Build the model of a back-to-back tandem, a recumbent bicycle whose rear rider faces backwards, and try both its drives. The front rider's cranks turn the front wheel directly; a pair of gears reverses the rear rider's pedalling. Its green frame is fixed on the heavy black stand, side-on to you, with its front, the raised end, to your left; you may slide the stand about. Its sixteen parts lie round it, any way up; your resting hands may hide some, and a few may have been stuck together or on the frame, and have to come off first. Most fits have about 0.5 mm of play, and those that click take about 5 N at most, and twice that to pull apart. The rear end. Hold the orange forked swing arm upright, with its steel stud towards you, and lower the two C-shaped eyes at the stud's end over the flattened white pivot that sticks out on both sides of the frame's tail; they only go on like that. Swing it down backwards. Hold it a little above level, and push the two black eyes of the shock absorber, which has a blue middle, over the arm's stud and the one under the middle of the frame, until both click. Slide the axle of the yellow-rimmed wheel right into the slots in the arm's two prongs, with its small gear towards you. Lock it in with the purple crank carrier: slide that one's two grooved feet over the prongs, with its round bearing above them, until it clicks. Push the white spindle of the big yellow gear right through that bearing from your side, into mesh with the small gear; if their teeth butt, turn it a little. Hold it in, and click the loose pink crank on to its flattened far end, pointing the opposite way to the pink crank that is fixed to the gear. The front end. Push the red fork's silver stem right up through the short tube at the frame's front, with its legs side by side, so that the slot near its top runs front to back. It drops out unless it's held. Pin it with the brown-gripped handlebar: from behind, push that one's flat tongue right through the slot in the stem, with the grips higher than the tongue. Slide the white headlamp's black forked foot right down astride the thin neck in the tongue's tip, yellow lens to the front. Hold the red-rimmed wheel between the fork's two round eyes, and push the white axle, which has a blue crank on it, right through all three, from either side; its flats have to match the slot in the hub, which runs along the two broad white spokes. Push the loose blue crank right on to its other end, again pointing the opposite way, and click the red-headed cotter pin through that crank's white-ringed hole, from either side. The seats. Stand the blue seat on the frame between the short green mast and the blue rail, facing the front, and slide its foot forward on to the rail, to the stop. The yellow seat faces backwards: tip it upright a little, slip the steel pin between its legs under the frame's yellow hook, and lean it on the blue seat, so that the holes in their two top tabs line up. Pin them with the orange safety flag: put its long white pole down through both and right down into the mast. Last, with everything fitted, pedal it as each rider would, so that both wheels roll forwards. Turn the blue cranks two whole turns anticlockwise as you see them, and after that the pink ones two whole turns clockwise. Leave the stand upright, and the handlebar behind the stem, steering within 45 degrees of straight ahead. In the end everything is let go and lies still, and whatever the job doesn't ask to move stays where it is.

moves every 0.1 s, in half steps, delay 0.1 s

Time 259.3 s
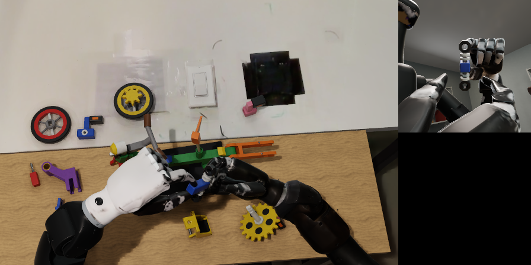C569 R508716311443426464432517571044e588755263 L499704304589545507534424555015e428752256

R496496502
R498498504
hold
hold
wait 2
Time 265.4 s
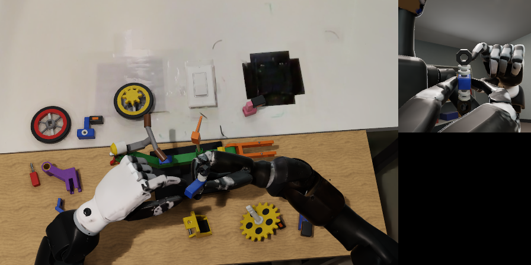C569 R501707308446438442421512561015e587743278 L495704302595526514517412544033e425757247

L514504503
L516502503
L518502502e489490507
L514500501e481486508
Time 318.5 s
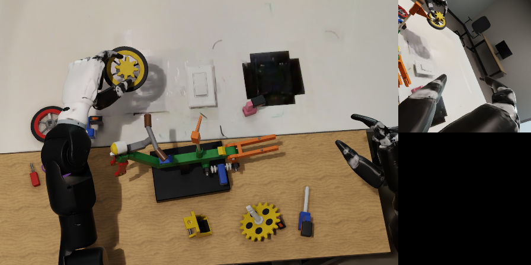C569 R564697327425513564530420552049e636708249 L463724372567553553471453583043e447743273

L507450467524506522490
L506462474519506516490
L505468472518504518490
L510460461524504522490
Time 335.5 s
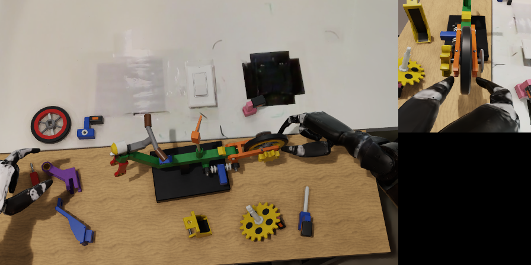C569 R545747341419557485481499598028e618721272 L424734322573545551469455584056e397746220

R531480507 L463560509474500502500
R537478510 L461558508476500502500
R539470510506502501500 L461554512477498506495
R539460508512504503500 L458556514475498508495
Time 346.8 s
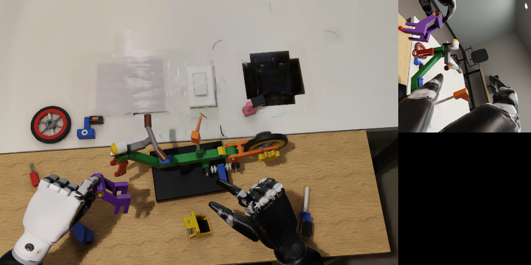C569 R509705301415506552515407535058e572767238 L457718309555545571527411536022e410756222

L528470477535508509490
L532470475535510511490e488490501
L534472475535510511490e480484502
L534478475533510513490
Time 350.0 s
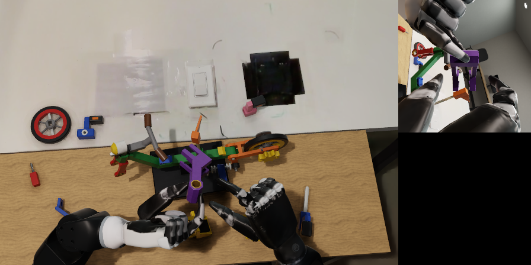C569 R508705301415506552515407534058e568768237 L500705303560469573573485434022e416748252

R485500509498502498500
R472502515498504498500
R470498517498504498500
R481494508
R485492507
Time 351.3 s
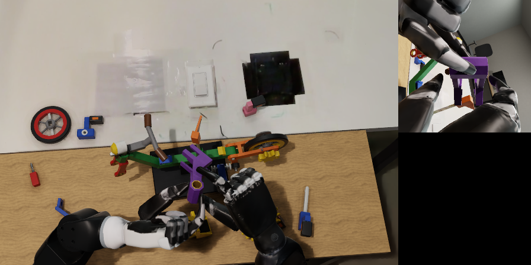C569 R500708307417510554513408537058e560768240 L500705303560468573573485433022e416748252

R498494500502500500460
R498496500502500500464
R498496500502500500467
R498496500500500500467
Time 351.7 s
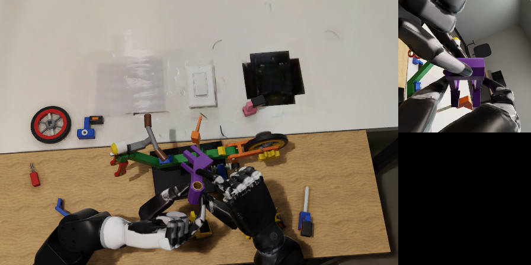C569 R500707307417509555514408537040e560768240 L500705303561468573573486433022e416748253

R498496500500500500467
R498496498
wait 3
R524506502493498505490 L500500500500500500529
R550514505485496509490 L500500500500500500529
R570522505479494508490 L500500500500500500517
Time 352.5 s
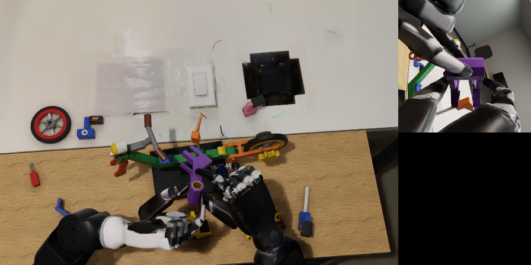C569 R502707307414508551516410541040e562768240 L500705303561468573573486433037e416748253

R582526506479496506490 L500500500500500500506
R578526505482498504490
R578528505478494502490
R580528503474490502490
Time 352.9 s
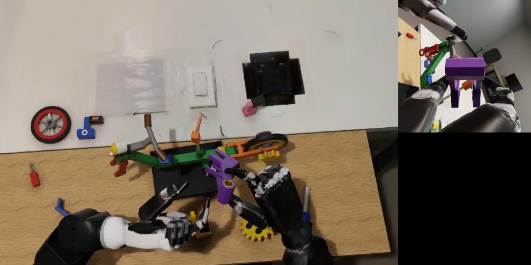C569 R514710308411509545518417553040e572767238 L500705303561468573573486433039e416748252

R572524505480494498490
R570524507478494498490 L486508483
R573526509472488499490e577476493 L471516465
R557522511480492496490 L475514470
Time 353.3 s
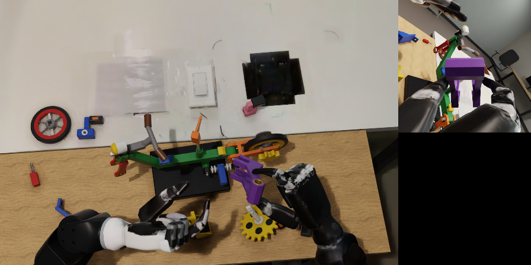C569 R527713308407513535515428568040e586765236 L500705301561468572572486432039e415748251

R560520520480494496490 L474512477490500495500
R566518520474486500490 L474508475483502488500
R555512517482492496490 L482510482489502491500
R556510527484494495490 L485508491485502491500e486502477
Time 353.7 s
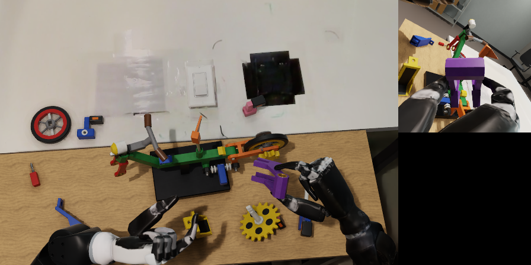C569 R538718312405518525510441580040e597760237 L495707296561469573571479433039e412750245

R561506530478488500490 L482500494477504484500e488500479
R559508534480492498490 L484504497481502488500
R561500538484496500490 L486504495483502488500
R561500540482492502490 L484502497479502486500
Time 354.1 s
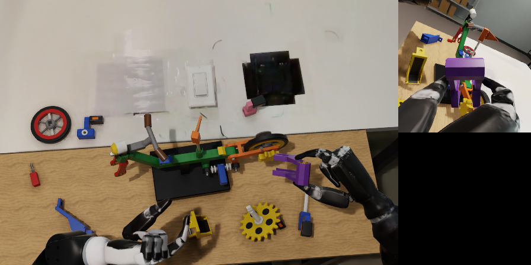C569 R548720317403520515504453588040e607753240 L492707295560473576567464435039e410751241

R562500546480492502490 L482502498479502486500
R566500550480494504490 L482500498479502486500
R563500552481492506490 L480500500479500486500
R557502552483494506490 L482500502481500486500
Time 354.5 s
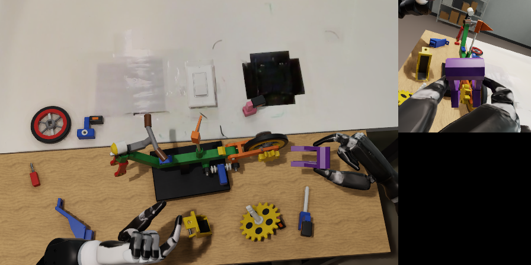C569 R558722325402517505499468595040e612747247 L489706295559477578560448439039e410752237

R549512553479492508490 L480500504477500484500
R543522554475490512490 L475498506474500481500
R530514541483494508490 L482500502481500486500
R508520539485492511490 L482500504481500486500
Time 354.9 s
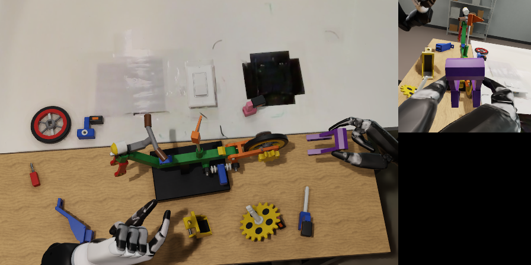C569 R567727334401511496495484599040e613743255 L485705296557483580553433448039e410753234

R490536539481484514490 L475498508476500482500
R493526533485490511490 L481500506483500486500
R471518529489490511490 L479502506483500486500
R457522528489484511490e449500555 L473498510474500479500
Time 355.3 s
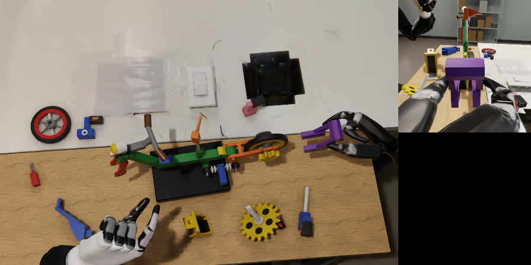C569 R565735340401503486486497599040e608741265 L480705298556488582543420459039e410755230

R470514523493490507490 L469500513470498477500
R483496514499498506490 L469498511472498477500
R496490504 L467498513472500477500
R504494500 L467498513472500477500
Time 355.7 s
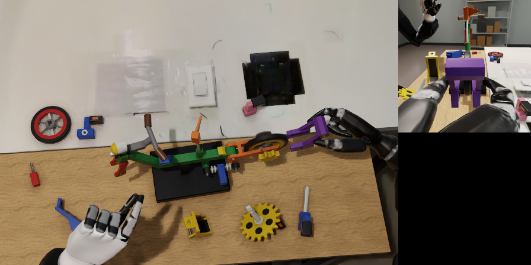C569 R560738343402499481481501598040e602741270 L474704301555496584528407478039e410755227

R506494501 L465500513472500477500
R506494501 L465498513472500477500
R504496500 L463500513472500477500
L463498511472500477500
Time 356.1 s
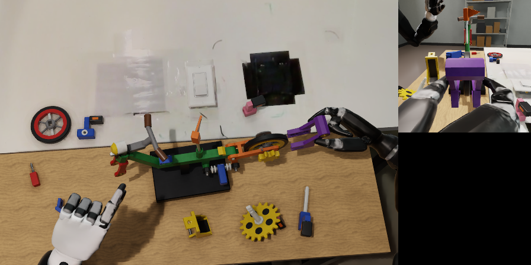C569 R561738343402499481481500598040e602741270 L468704304556503583513401495039e410755225

L463500513472500479500
L460500514472500481500
L458500516472500481500e495498491
L456500518472500481500e497498494
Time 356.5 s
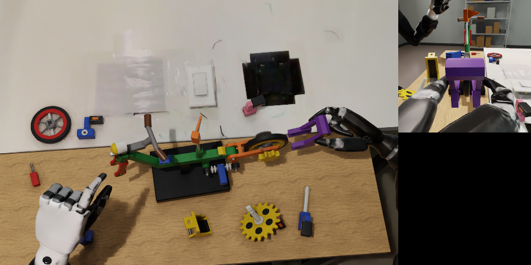C569 R561737343402499481481500598040e603741270 L460704308558513580496402520039e407754223

L452500520470500479500
L450500519470500479500
L450498517475502484500
L457496514481502486500e496496502
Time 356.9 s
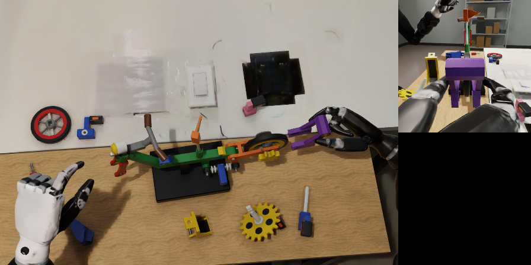C569 R561737343402499481481500598040e603741270 L452704311562520576483409538039e406753222

L462498515483500488500e506504505
L477496508491498491500
L484498504493500493500
L484496504493502491500
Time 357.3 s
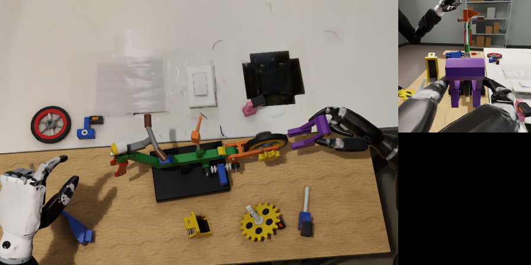C569 R561737343402499481481500598040e603741270 L446705313564524573477415548039e405752222

L481496506493502491500
L483498506493502493500e508506505
L482498504493502493500e510506505
L482494504495500491500
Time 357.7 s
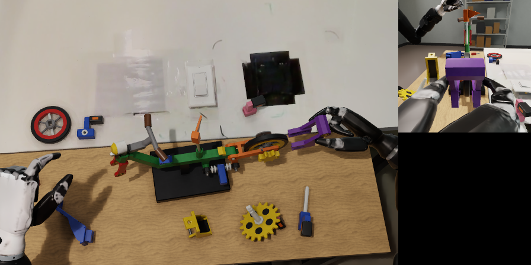C569 R561737343402499481481500598040e603741270 L442705314566524571473420553039e405752222

L488496503497500494500
L494498501
hold
hold
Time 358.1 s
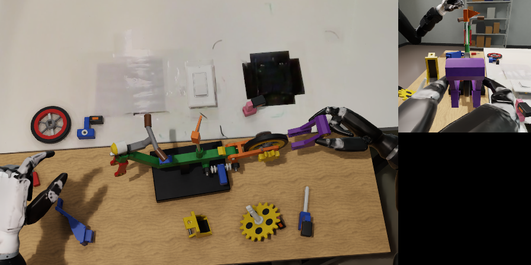C569 R561737343402499481481500598040e603741270 L440704314567523570471421554039e405752223

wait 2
R492500499498500502490
R486500499496502502490
R482500498
R488504497496502502490
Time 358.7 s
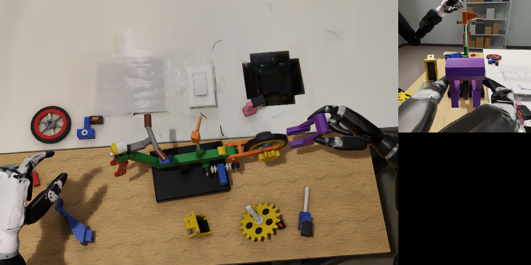C569 R559735343402498482482500598040e603742270 L440704314568523570471422555039e405752223

R486508497
R484510497
R484508497
R490508499
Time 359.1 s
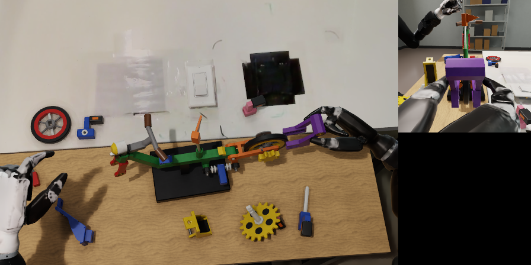C569 R558736343402497483483501598040e602743269 L440704314568523570471422555039e405752223

R494506499
R496506500
R498506500
R498506500
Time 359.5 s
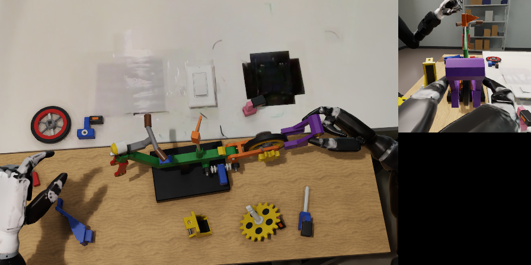C569 R557736343402497483483501598040e602743268 L440704314568523570471422555039e405752223

R498506500
R498504500
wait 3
R496504500
R490508499
R488510497
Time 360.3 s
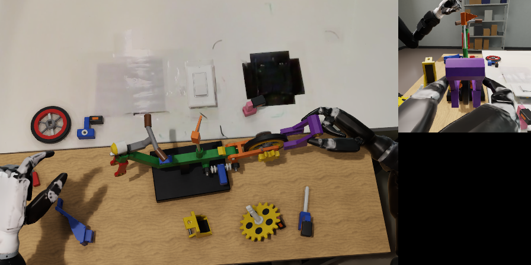C569 R556737343401497483483501599040e601744268 L440704314568523570471422555039e405752223

R492506497
hold
hold
hold
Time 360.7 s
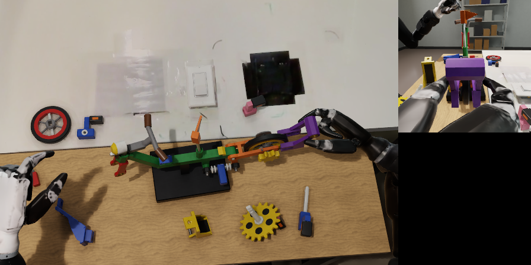C569 R555738343401497483483502599040e601744268 L440704314568523570471422555040e405752223

hold
R496500498500498500490
R492500495
R486500495
R484500497
R490502497
R492502495
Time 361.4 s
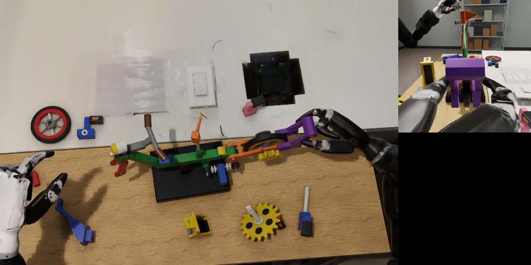C569 R554737342401497484484501599040e600745267 L440704314568523570471422555040e405752223

R492502497
R494502497
R494502497
R494502497
R494502499
hold
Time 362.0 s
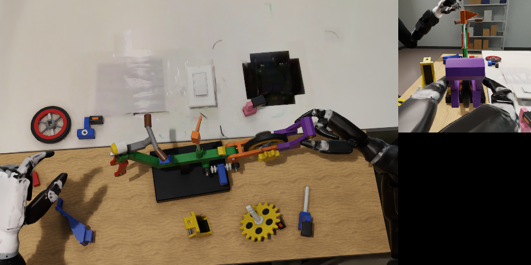C569 R552738342402496483483501599040e600745267 L440704314568523570471422555040e405752223

hold
hold
hold
R490502497
R476504494
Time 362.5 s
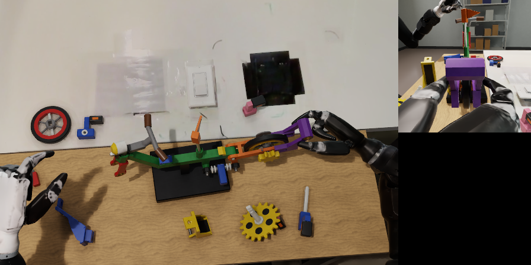C569 R552738342402497482482502598040e599746267 L440704314568523570471422555040e405752223

R467504493
R467506493
R476502496
R480500496
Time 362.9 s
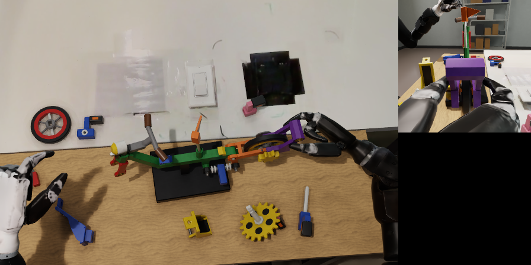C569 R547739341402497482482501598040e598747266 L440704314568523570471422555040e405752223

R480502496
R484500497
R484500497
R480502496
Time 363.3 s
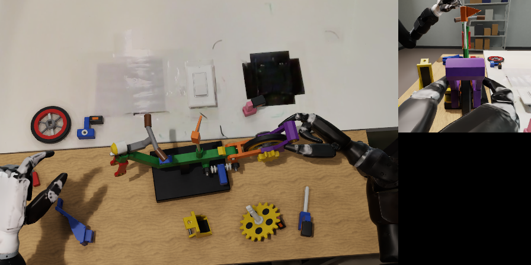C569 R545739341401497483483501599040e597749266 L440704314568523570471422555040e405752223

R482502494
R482502494
R482500496
R484500495
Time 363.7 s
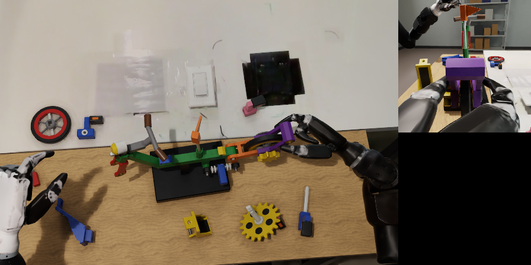C569 R543739340401497483483501599040e596749265 L440704314568523570471422555040e405752223

R484502495
R486502495
R486502495
R486504495
R486504495
R488504497
R488504497
R488504495
R488504497
R488504497
R488504497
R488504497
R488504497
R498500498500498498490
R506494499502500496490
R506496499502500498529
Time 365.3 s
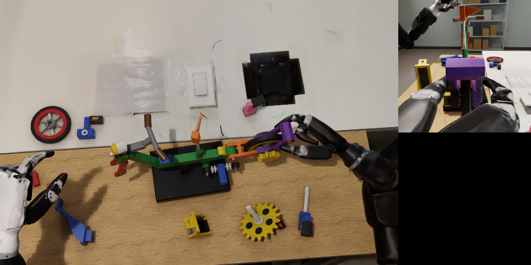C569 R543739340401497484484501599040e596750265 L440704314568523570471422555040e405752223

R504496500502500498529
R504498502502502500520
R504498502500502500505
R504498500
